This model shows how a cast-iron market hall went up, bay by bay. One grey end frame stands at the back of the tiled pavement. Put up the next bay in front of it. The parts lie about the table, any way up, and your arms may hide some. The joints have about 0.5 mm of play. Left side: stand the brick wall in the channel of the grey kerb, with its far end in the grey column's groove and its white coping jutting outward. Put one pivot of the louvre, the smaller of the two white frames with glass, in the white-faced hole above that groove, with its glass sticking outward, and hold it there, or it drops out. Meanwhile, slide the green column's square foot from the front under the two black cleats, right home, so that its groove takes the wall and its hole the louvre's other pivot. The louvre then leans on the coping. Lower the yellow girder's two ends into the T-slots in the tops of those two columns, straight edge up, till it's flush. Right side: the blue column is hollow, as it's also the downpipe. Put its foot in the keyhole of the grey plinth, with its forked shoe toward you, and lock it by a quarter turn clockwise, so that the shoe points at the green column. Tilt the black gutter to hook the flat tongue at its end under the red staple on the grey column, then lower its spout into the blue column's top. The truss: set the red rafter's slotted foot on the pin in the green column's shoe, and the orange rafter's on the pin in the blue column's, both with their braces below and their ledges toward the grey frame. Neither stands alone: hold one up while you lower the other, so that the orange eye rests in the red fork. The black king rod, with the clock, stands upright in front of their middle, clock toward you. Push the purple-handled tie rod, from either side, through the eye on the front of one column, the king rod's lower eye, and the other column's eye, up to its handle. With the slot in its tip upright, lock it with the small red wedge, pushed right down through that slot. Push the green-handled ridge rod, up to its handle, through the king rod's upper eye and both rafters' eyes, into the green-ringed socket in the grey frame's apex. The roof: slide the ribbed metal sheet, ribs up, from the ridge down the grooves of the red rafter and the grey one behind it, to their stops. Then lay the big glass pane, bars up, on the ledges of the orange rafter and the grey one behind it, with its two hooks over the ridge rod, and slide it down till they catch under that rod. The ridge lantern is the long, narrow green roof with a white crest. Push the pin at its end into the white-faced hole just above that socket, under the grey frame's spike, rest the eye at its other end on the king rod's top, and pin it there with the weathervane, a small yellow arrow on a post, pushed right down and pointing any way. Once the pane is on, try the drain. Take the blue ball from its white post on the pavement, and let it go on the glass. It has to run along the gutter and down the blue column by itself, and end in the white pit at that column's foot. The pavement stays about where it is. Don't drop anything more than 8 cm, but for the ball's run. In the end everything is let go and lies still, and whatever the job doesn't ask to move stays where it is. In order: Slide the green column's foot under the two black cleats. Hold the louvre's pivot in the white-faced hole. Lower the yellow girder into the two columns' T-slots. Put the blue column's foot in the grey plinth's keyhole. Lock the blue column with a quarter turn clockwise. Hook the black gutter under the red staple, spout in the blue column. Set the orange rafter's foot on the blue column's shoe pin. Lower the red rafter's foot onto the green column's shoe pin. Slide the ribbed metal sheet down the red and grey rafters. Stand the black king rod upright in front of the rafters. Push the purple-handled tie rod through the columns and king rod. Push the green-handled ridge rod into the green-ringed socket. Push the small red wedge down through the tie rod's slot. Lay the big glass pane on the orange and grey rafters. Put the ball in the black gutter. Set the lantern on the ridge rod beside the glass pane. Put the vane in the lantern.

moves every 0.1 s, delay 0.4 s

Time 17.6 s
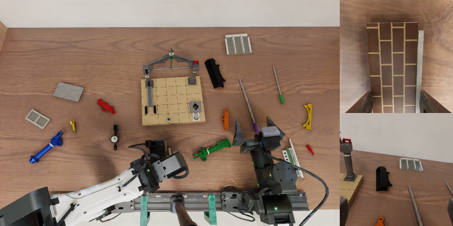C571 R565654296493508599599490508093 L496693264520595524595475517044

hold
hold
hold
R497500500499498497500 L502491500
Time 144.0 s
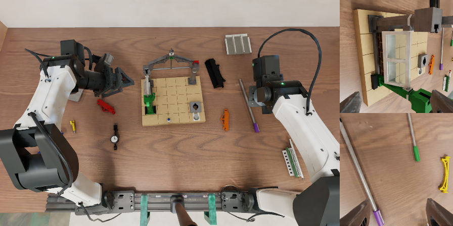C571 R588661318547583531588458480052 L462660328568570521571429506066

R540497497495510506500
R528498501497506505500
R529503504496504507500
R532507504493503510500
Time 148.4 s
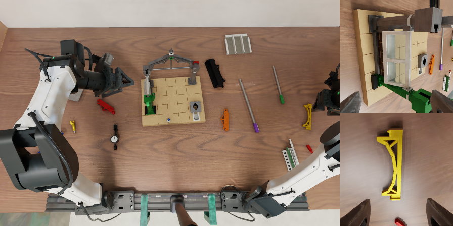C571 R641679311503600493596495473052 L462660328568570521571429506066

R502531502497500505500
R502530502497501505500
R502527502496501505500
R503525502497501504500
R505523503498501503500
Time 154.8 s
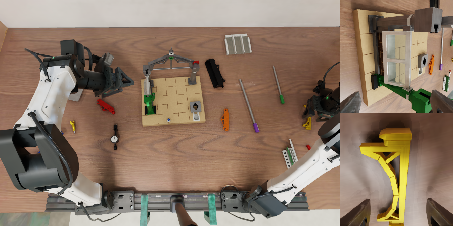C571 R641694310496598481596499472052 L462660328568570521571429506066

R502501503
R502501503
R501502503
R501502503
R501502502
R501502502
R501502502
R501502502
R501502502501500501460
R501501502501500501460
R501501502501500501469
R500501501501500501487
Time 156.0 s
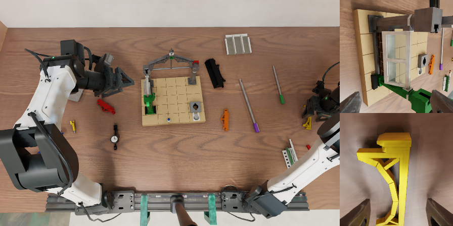C571 R641695310496598481596499472052 L462660328568570521571429506066

R500501501501500501489
R500501501501500501489
R500501501501500501489
hold
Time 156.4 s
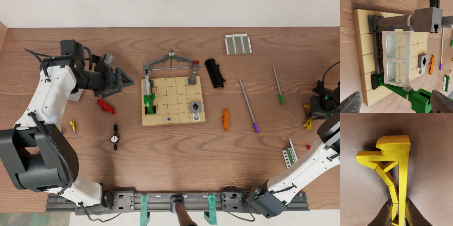C571 R641695310496598482596499472012 L462660328568570521571429506066

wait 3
R500492500
R500483500
R494469503501497500490
R488458504502494499490
R478459509505490498490
R468458516509485496490
R464461515509484496490
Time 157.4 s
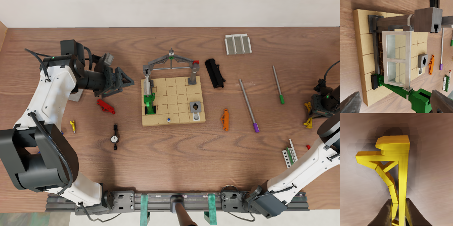C571 R641692311495598482596500472012 L462660328568570521571429506066

R459470510508483498490
R458477505507483498490
R460481502506484499490
R458480500507483498490
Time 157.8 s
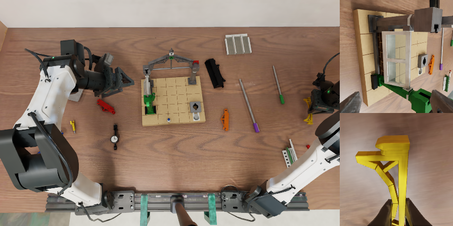C571 R634683315498599487598499482012 L462660328568570521571429506066

R456480499508482498490
R459481496506484498490
R458483494506483498490
R457486492507482498490
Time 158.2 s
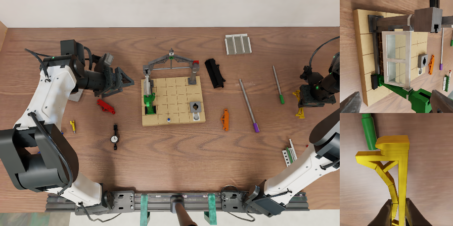C571 R622679318501600495600499498012 L462660328568570521571429506066

R460488490506484499490
R459489488507483499490
R458491485507482499490
R462493484506483499490
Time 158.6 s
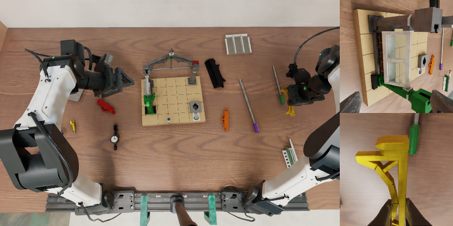C571 R609675318504600503599496515012 L462660328568570521571429506066

R461494483506483499490
R460497480507482499490
R464498480505484499490
R463496485508482499490
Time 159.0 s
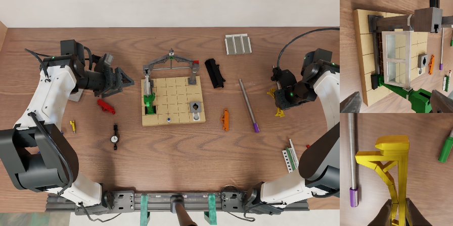C571 R597673316503599511595493532012 L462660328568570521571429506066

R462496490510481499490
R459492498512480499490
R461488508513481499490
R472490508510486500490
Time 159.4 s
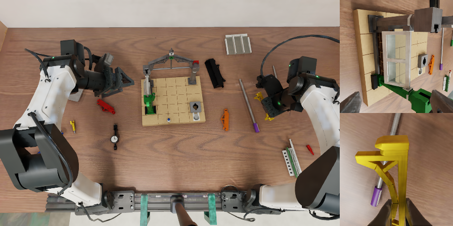C571 R586673313502598520588489546012 L462660328568570521571429506066

R473489506509487500490
R470487508511486500490
R471486507510487500490
R470485505510487501490
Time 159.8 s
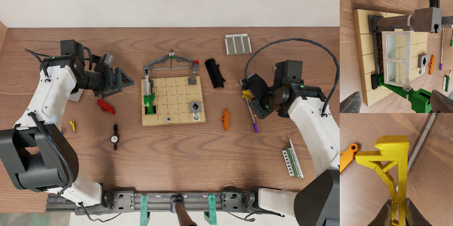C571 R574670317497594534578481560012 L462660328568570521571429506066

R468483506512487501490
R470483505511488501490
R468482501511487501490
R466482502511486501490
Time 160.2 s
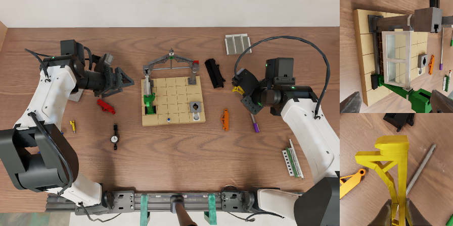C571 R566666322492590544570474566012 L462660328568570521571429506066

R468483500510487501490
R464480499512486501490
R459474500514484502490
R452469497516482503490
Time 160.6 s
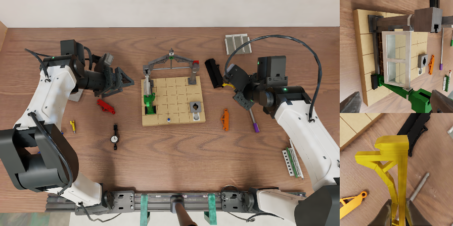C571 R556660327484582554561465571012 L462660328568570521571429506066

R451468494516482503490
R451466491517482503490
R451466488516482503490
R469478488511487502490
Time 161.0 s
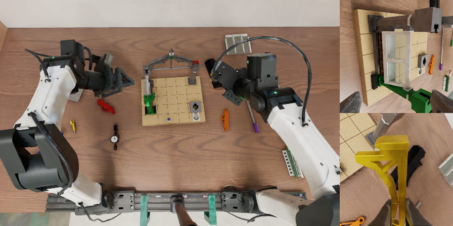C571 R543653330473573563551456574012 L462660328568570521571429506066

R486490489505493501490
R497496491502497500490
R499497492
R499497492
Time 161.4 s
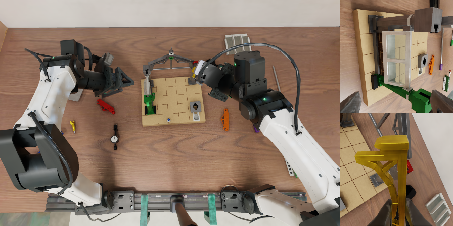C571 R527643330458560568539445574012 L462660328568570521571429506066

R499497492
R500497492
R500497492
R500497492
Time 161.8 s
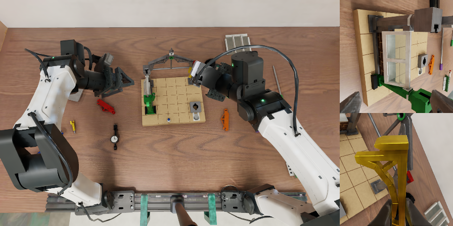C571 R526642330457560567538444574012 L462660328568570521571429506066

R500497492
R500497492
R500499493
R499501495
R499503497
R499504497
R500503497
R500503498
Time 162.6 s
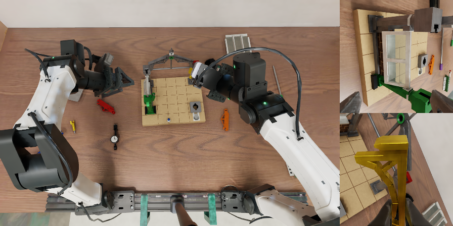C571 R526641329456558568538443573012 L462660328568570521571429506066

R500502498
R500502498
R500502498
R500502498
R500502498
R500502498
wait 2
R483489496506495502490
R467477492511489503490
R456466487515485505490
R456464484515484505490
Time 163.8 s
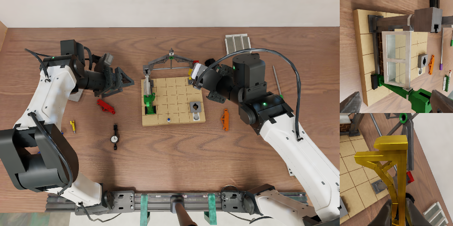C571 R526642328456559568538443573012 L462660328568570521571429506066

R457463481515484505490
R457464478515483505490
R458461475516483506490
R460459472516484507490
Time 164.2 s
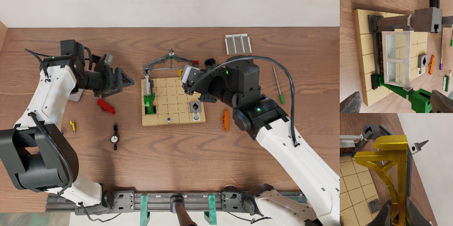C571 R513632325443546569530434569012 L462660328568570521571429506066

R463459469516484507490
R465460467516484507490
R467469476515484506490
R467478485515484504490
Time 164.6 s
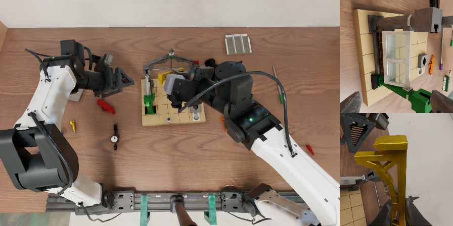C571 R498620317428529563523424561012 L462660328568570521571429506066

R472499506514486501490
R474516522514487497490
R480523527511489495490
R487524529512490495490
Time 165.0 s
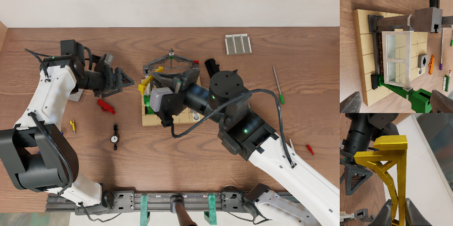C571 R487608308415511552520416550012 L462660328568570521571429506066

R490519531515489498490
R491515528515490498490
R494523527514490497490
R496524527516489498490
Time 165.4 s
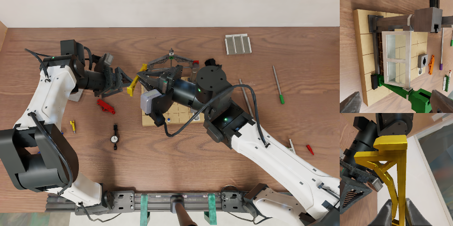C571 R479616313409508541511410542012 L462660328568570521571429506066

R499522527515490499490
R501529525514490498490
R503530523515489498490
R505530522515490498490
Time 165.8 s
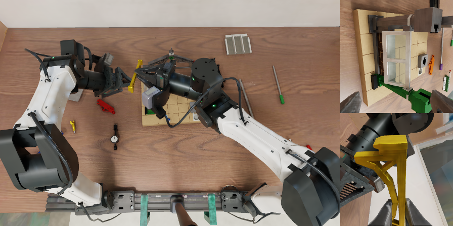C571 R476624321405503531506404529012 L462660328568570521571429506066

R507531519514491499490
R508527516512493499490
R507524514510494499490
R507520514509495500490
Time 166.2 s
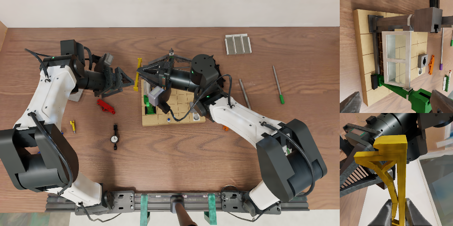C571 R477635327402501521502401516012 L462660328568570521571429506066

R506512514507497500490
R505511513504499500490
R504509512503500500490
R504510513
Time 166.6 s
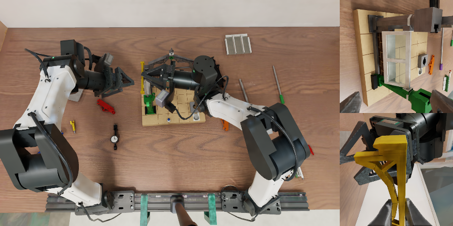C571 R478644329401500513501400504012 L462660328568570521571429506066

R505511514
R505511514
R505511514
R505513513
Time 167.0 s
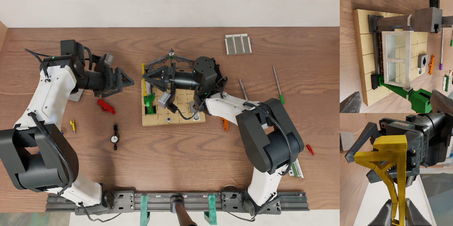C571 R478647329400500509500400502012 L462660328568570521571429506066

R505511513
R505509513
R505508512
R505507512
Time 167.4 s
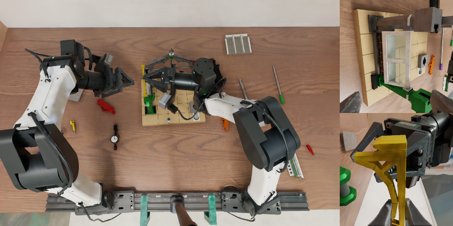C571 R478649329400499509501400500012 L462660328568570521571429506066

R505507512
R505507512
R505507512
R504505511
R502500508
R501497505
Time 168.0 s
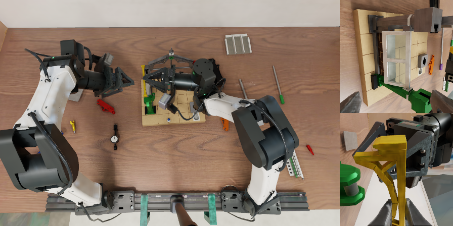C571 R479650330400499509501400500012 L462660328568570521571429506066

R500496504
R500497504
R500497504
R500497503
